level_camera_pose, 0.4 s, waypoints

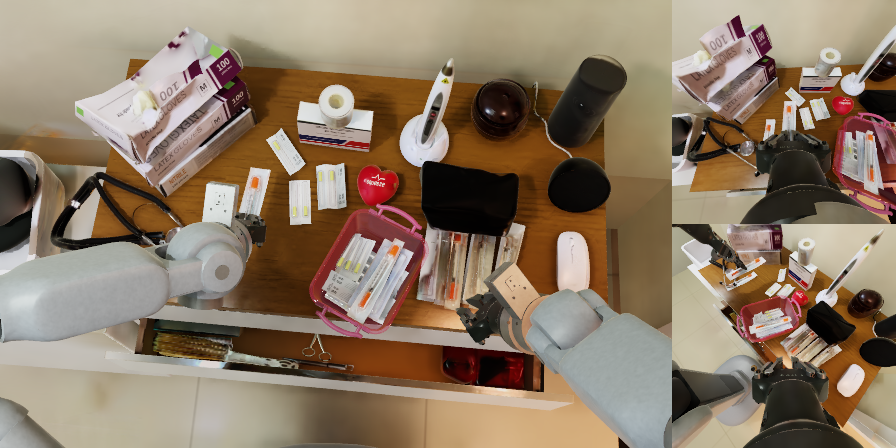R 193 1174 256, -26 91 31, 76 -1 65, 19. L -142 1202 409, 7 86 50, 99 0 -15, 12. Camera 1305, 0 95 31, 100 0 0
R548794314474591531576499565019 L465800352507586550599500485012

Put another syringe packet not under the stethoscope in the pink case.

R548794314474591531576499565020 L496799340520588543593497462000
